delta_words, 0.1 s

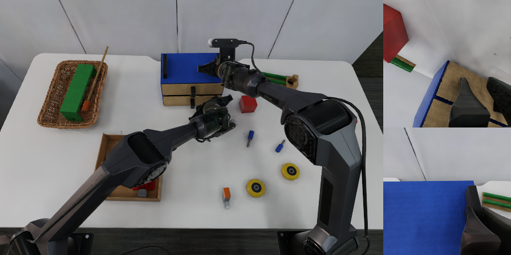R 117 586 565, -4 64 77, 100 0 5, 14. L 85 702 473, -3 72 70, -85 35 -40, 36. Camera 733, 3 88 47, 100 -3 0

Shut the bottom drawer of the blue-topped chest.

R right 0 tipaway 0 close 14 L left 3 up 4 away 13 tipaway 1 close 1
